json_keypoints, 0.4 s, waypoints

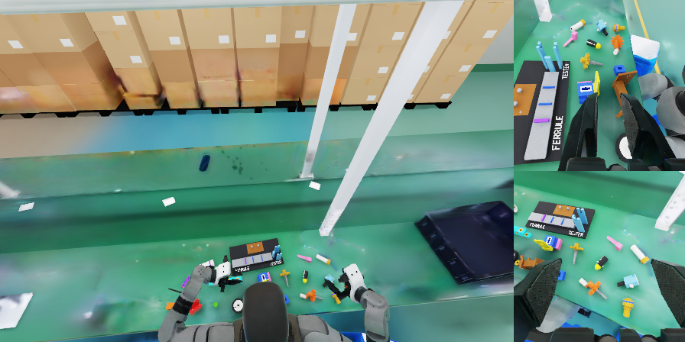R 157 -275 282, 71 34 -62, 37 -93 -9, 82. L 200 86 190, -1 -88 -47, -100 -4 9, 20. Camera -47 25 1129, 66 -4 -75, -7 -100 -1
{"right": {"points": [72.0, -315.6, 356.2, 138.1, -227.6, 286.3, 175.8, -322.2, 277.5]}, "left": {"points": [200.9, 192.1, 246.8, 180.0, 85.5, 192.1, 219.9, 87.0, 188.7]}}

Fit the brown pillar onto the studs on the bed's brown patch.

{"left": {"points": [207.9, 103.9, 217.6, 146.3, 22.0, 152.3, 181.4, 5.1, 152.0]}}
